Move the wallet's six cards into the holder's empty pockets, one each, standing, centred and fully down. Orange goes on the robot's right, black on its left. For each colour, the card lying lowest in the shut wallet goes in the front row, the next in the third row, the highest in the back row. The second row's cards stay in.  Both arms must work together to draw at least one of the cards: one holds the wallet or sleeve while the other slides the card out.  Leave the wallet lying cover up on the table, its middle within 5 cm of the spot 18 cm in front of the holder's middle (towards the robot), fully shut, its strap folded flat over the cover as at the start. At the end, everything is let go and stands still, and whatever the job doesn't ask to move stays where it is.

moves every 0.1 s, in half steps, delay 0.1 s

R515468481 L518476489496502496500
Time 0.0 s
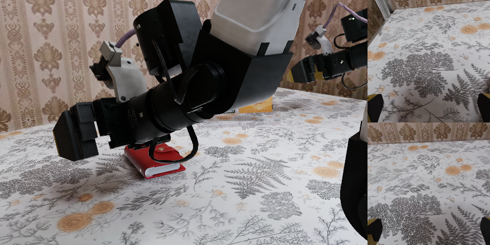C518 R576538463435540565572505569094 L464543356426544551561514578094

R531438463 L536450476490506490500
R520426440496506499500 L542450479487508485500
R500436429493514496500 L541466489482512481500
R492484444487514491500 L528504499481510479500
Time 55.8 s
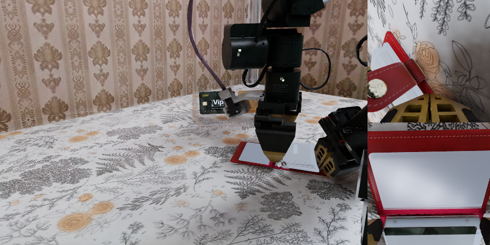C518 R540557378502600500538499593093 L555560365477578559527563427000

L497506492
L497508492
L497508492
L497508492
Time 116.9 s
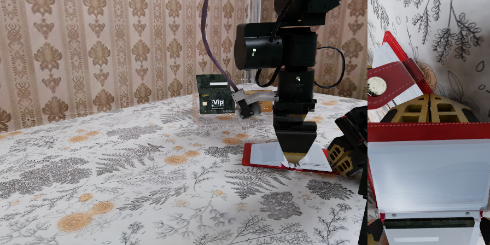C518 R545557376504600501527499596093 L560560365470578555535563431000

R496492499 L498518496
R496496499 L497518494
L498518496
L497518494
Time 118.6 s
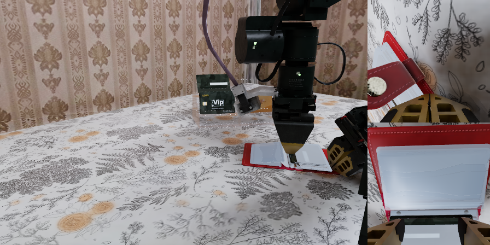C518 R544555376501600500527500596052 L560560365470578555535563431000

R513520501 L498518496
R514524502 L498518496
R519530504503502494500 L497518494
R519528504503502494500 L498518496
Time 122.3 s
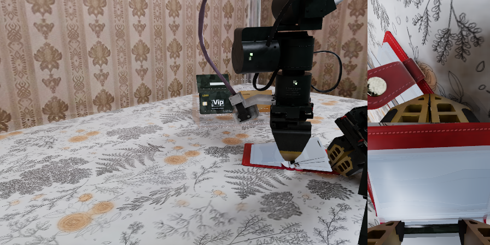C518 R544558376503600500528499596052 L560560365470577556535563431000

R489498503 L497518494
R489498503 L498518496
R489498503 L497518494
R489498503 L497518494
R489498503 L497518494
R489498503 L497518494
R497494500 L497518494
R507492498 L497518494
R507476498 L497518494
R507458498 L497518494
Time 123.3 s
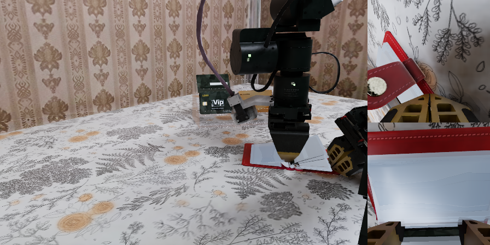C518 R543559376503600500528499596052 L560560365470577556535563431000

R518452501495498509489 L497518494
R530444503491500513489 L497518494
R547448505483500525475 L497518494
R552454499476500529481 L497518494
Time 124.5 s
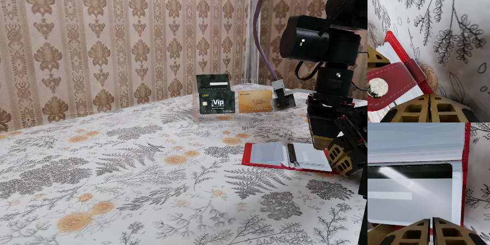C518 R559557379486598487531517594004 L560560366470577556535564431000

R487478491489494520500 L497518492493502499500
R487478491492494517500 L498518493493502499500
R490478490494494516500 L497518492493502499500
R490478490493494513500 L497518492493502499500
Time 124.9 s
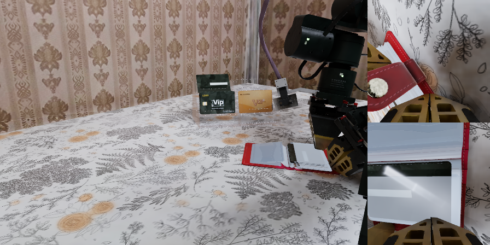C518 R560557379482597484531521593000 L560560366470577556535564431000

R491480492495494512500 L497518492493502499500
R491480492495494512500 L498518493493502499500
R491478492495494512500 L497518492493502499500
R491478492495494512500 L497518492493502499500
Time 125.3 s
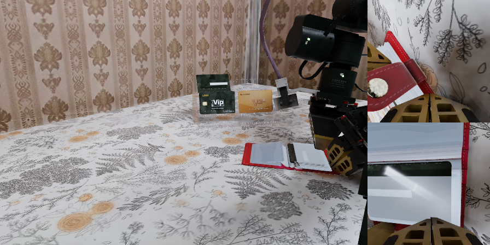C518 R560557379481597484531522593000 L560560366470577556535564431000

R491478492496494510500 L497518492493502499500
R491478492496494510500 L497518492493500499500
R486478492496494510500 L497518492493500499500
R480476495496494510500 L497518492493502499500
R473476497496494510500 L497518492493502499500
R467474497495494512500 L497518492493502499500
R465474497495494512500 L497518492493500499500
R460474499496494513500 L497518492493500499500
R456472500499494513500 L497518492493502499500
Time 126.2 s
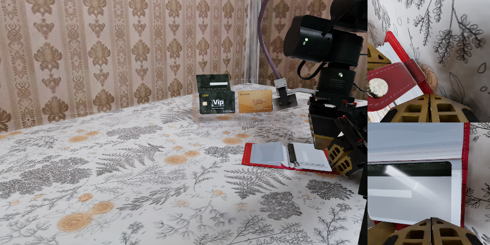C518 R559557379482597482531522592000 L560560366470577556534564431000

R456472500498494514500 L497518492493502499500
R459472500499494516500 L497518492493502499500
R463472499498494517500 L497518492493500499500
R463472499498494517500 L497518492493500499500
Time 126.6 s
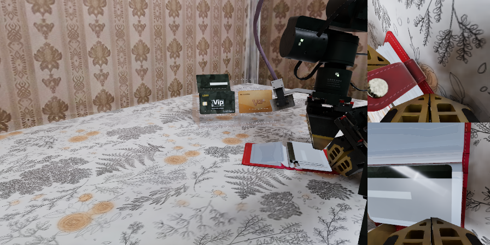C518 R559557379484597482531522592000 L560560366470577556534564431000

R463472499498494517500 L497518492493502499500
R463472499498494517500 L497518492493502499500
R463474499499496516500 L497518492493502499500
R469476498499496516500 L497518492493500499500
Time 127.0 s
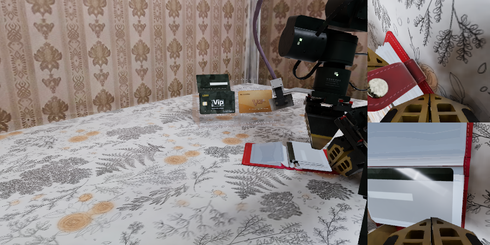C518 R558557379482597481529523593000 L560560366470577556535564431000

R477478498499498510500 L497518492493500499500
R490486499500500506500 L497518492493502499500
R496488499 L497518492493502499500
R500492500 L497518492493502499500
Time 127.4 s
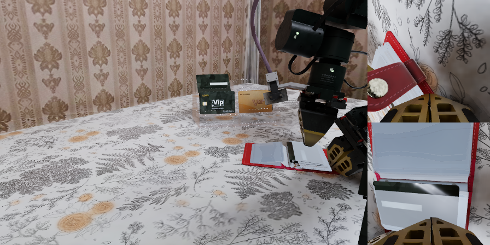C518 R554555379478596481527524593000 L560560366470577556535564431000

R501492499 L497518492493500499500
R501492499 L497518492493502499500
R501492499 L497518492493502499500
R501494499 L497518492493502499500
R501494499 L497518492493500499500
R501494501 L497518492493500499500
R501494501 L497518492493502499500
R501494501 L497518492493502499500
L497518492493502499500
L497518492493500499500
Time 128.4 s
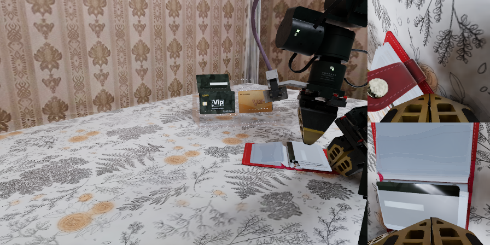C518 R554554379477595481527525593000 L560560366470577556534564431000

L497518492493500499500
L497518492493502499500
L497518492493502499500
L497518492493502499500
R489494498508498488536 L497518492493500499500
R476488494516498480536 L497518492493500499500
R474494495515498481524 L497518492493502499500
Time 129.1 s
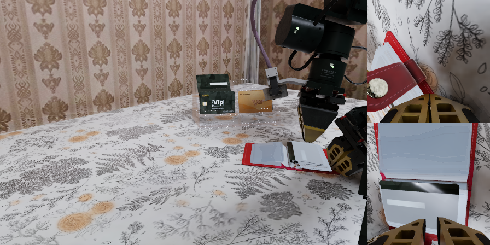C518 R552551379478596482527524593024 L560560366470577556534564431000

R488520495519498471534 L497518492493502499500
R513544501521498460533 L497518492493502499500
R509544503521500460517 L497518492493500499500
R509544503519500465526 L497518492493500499500
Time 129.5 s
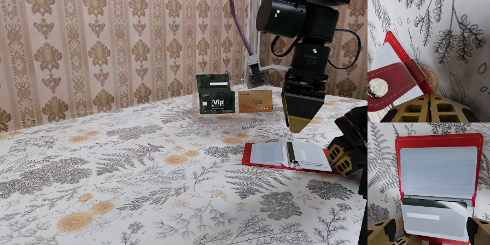C518 R545547377482597487527518595068 L560560366470577556534564431000

R513542504517500470526 L497518492493502499500
R513546504516498471514 L497518492493502499500
R511548502516498471500 L497518492493502499500
R510548501515498473500 L497518492493500499500
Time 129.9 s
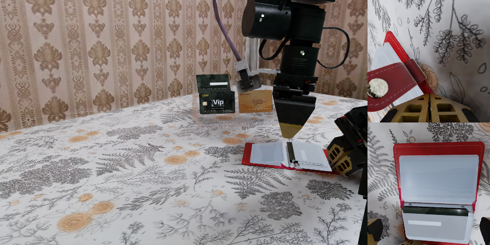C518 R542547377489599493528510596093 L560560366470577556534564431000

R513546501515498475500 L497518492493500499500
R519542504512500478500 L497518492493502499500
R521540506509500481500 L497518492493502499500
R520540505508500483500 L497518492493502499500
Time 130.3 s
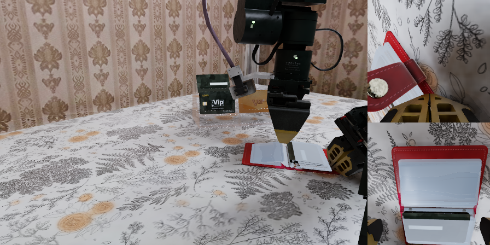C518 R541549376495600497528504596093 L560560366470577556534564431000

R517540505506500484500 L497518492493500499500
R514540505505500486500 L497518492493500499500
R514536502505498488500 L497518492493502499500
R510522501504498493500 L497518492493502499500
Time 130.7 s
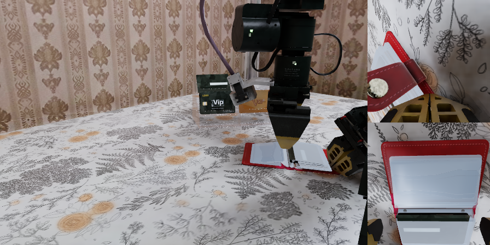C518 R542552377499600499528501596093 L560560366470577556534564431000

R506508500 L497518492493502499500
R506502500 L497518492493500499500
R504502501 L497518492493500499500
R504502501 L497518492493502499500
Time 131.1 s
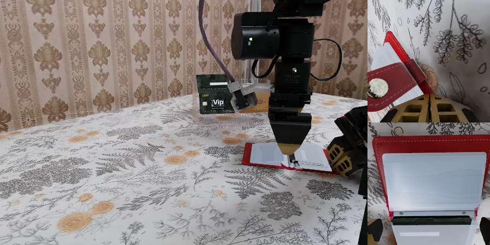C518 R543553377501600500528500596093 L560560366470577556534564431000

R504502501 L497518492493502499500
R504502501 L497518492493502499500
R504502501 L497518492493500499500
L497518492493500499500
L497518492493502499500
L497518492493502499500
L497518492493502499500
L497518492493500499500
L497518492493500499500
L497518492493502499500
L497518492493502499500
L497518492493502499500
L497518492493500499500
L497518492493500499500
L497518492493502499500
L497518492493502499500
R500502500500502500500 L497518492493502499500
R501508501 L497518492493500499500
R501514501 L497518492493500499500
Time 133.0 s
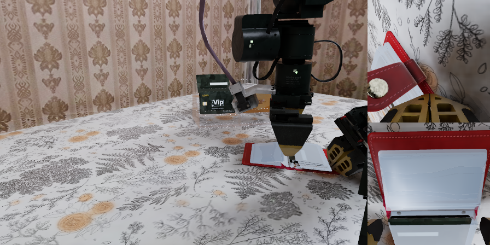C518 R544554377502600500527499596093 L560560366470577556534564431000

R499516499 L497518492493502499500
R491516497 L497518492493502499500
R487516499497502506500 L497518492493502499500
R489514498497504506500 L497518492493500499500
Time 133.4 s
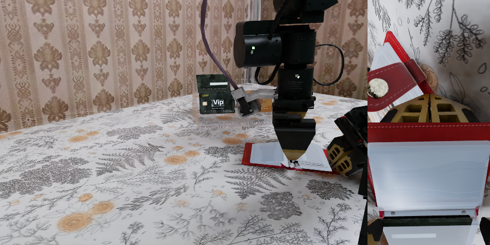C518 R545556377504600501527498596093 L560560366470577556534564431000

R489510498 L497518492493500499500
R487506496 L497518492493502499500
R486504498 L497518492493502499500
R489504498 L497518492493502499500
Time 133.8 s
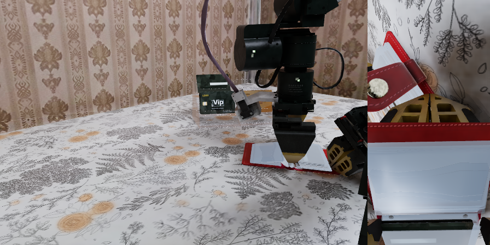C518 R545557377504600501527498596093 L560560366470577556534564431000

R489504498 L497518492493500499500
R491504497 L497518492493500499500
R494502497 L497518492493502499500
R497502497 L497518492493502499500
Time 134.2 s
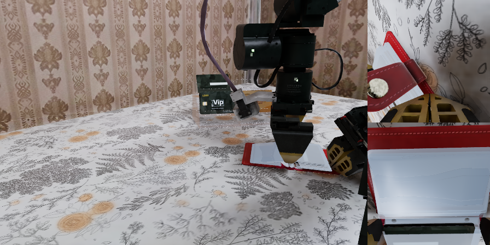C518 R544557377502600500528499596093 L560560366470577556534564431000

L497518492493502499500
L497518492493500499500
L497518492493500499500
R500504500 L497518492493502499500
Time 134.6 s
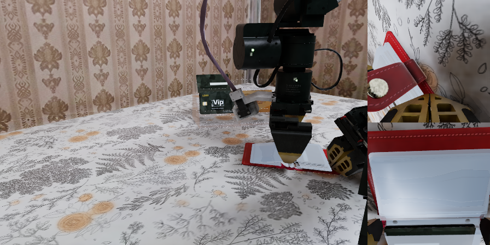C518 R544557377501600500529499596093 L560560366470577556534564431000

R500504500 L497518492493502499500
R501506499 L497518492493502499500
R500506497 L497518492493500499500
R501506499 L497518492493500499500
R501506499 L497518492493502499500
R501506499 L497518492493502499500
R503506500 L497518492493502499500
L497518492493500499500
L497518492493500499500
L497518492493502499500
L497518492493502499500
R500500500501500499495 L497518492493502499500
R500500500501498499495 L497518492493500499500
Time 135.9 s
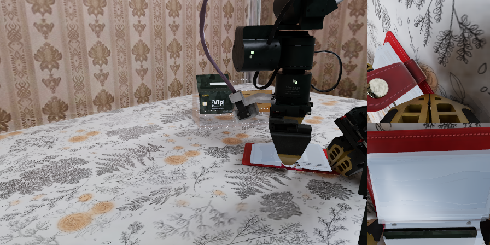C518 R544558377502600500529499596093 L560560366470577556534564431000

R500500500500498500495 L497518492493500499500
L497518492493502499500
R499496501 L497518492493502499500
R499496501 L497518492493502499500
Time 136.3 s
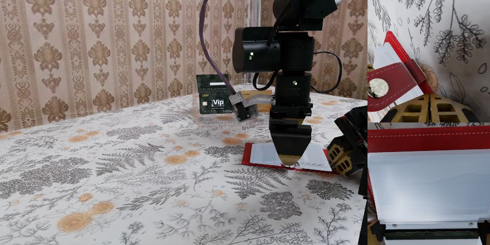C518 R544559377502600500529500596088 L560560366470577556534564431000

R499496501 L497518492493500499500
R499496501 L497518492493500499500
R500496500500500500495 L497518492493502499500
R500496500500500500495 L497518492493502499500
R500496500500500500495 L497518492493502499500
R500496500500500500495 L497518492493500499500
R500496500500500500495 L497518492493500499500
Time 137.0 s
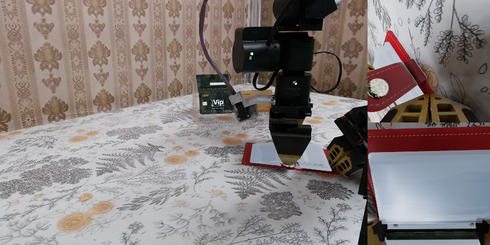C518 R544559377502600500529500596085 L560560366470577557535564431000

R500496500500500500495 L497518492493502499500
R500496500500500500508 L497518492493502499500
L497518492493502499500
L497518492493502499500
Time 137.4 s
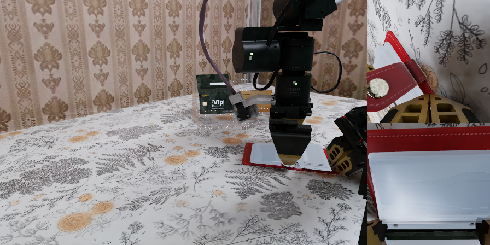C518 R544559377502600500529500596085 L560560366470577557535564431000

L497518492493500499500
L497518492493500499500
L497518492493502499500
L497518492493502499500
L497518492493502499500
L497518492493500499500
L497518492493500499500
L497518492493502499500
L497518492493502499500
R496496502 L497518492493502499500
R492494503 L497518492493500499500
R489492503 L497518492493500499500
R489498503 L497518492493502499500
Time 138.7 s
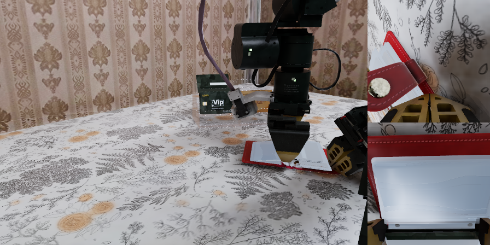C518 R543557377501600500529499596085 L560560366470577557535564431000

R494502500 L497518492493502499500
R496504499 L497518492491502497500
R499506499 L497518492491500497500
R499506499 L497520492491500497500
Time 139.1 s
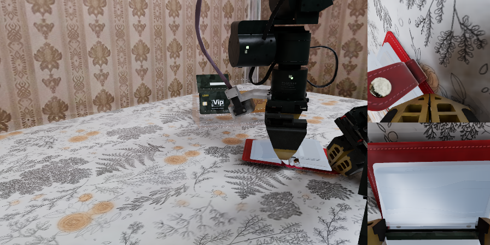C518 R542556377502600501529499596085 L560560366470577557534564431000

R499506499 L497518492493500499500
R499506499 L497518492493500499500
R499506499 L497518492491500497500
R499504499 L498520490491500497500
R499504499 L498520490491500497500
L497518492491500497500
L497518492491500497500
L498518490491500497500
L497518492493500499500
R504504498501500501504 L497518492493500499500
R508504497 L498518490491500497500
R514506494 L498518490491500497500
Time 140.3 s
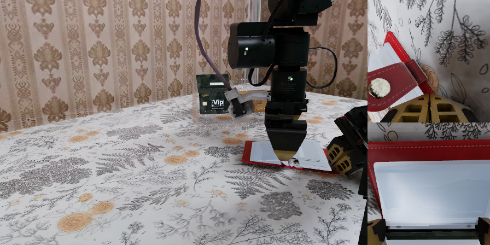C518 R542557377502600500528499596085 L560560366470577557534564431000

R518508495 L498518490491500497500
R517506499500502500514 L498518490491500497500
R511498500 L495518490493500499500
R508492500 L495518490493500499500
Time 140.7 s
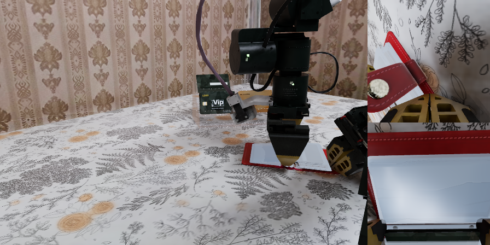C518 R543559377503600499528500596086 L560560366470577557534564431000

R506490500502502504493 L495518490493500499500
R506490500502502504493 L495518490493500499500
R506490500502502504495 L495516490493500499500
R506490500 L495516490493500499500
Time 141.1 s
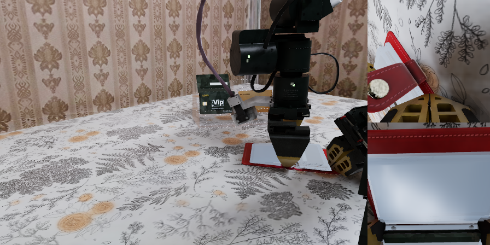C518 R544559377504600500528499596088 L560560366470577557534564431000

R506490500 L495518490493500499500
R506490500 L495518490493500499500
R506492500503500500507 L495518490493500499500
R503494500503500500507 L495518490493500499500
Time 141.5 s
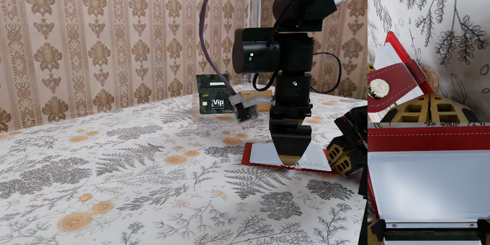C518 R544559377502600499528500596087 L560560366470577557534564432000

R501494501501502499505 L495516490493500499500
R502496504 L495518490492500500500
R502496504 L495518490492500500500
R502496504 L495518490492500500500
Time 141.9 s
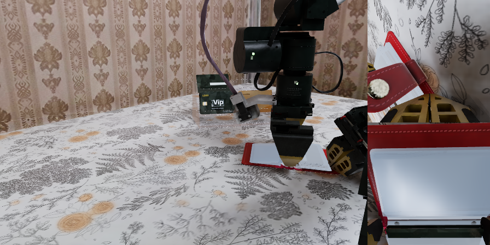C518 R544559376502600499528500596093 L560560366470577557534564432000

R499478504500500500500 L495516490492500500500
R497460506 L495516490493500499500
R509456511483502512477 L495516490493500499500
R516458515467502524477 L495518490492500500500
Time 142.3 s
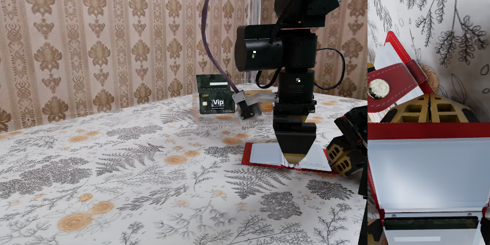C518 R546557377504600500529499596089 L560560366470577557534564432000

R528466520452502534461 L495518490492500500500
R516476521444502543473 L495518490492500500500
R502488510440498550461 L495516490492500500500
R494494500440494553474 L495516490492500500500
